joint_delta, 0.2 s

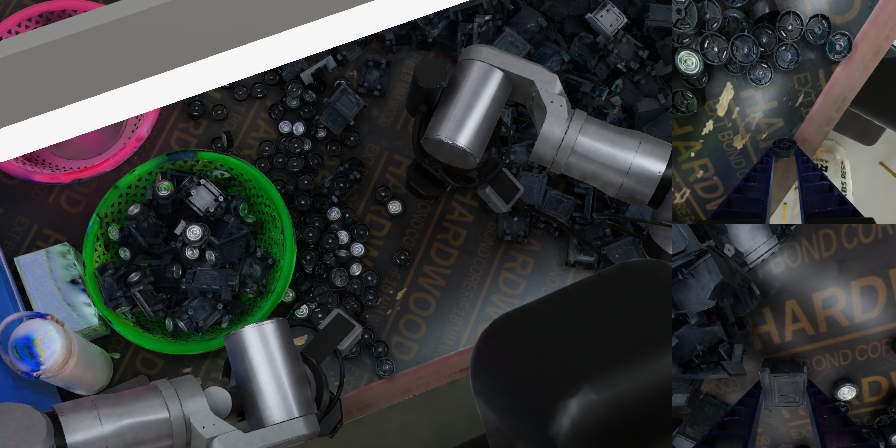R joints -51 -29 43 -75 -46 84 105, 419 -143 16, 0 -2 -100, -44 90 -2, 41. L joints -67 58 -96 -126 -130 -60 -124, 216 132 31, 4 -14 -99, -89 -46 3, 23. Camera 100 142 1211, 25 -11 -96, -41 -91 0

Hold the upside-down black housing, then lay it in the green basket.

R498502501502500501501474 L497534528475533515474482
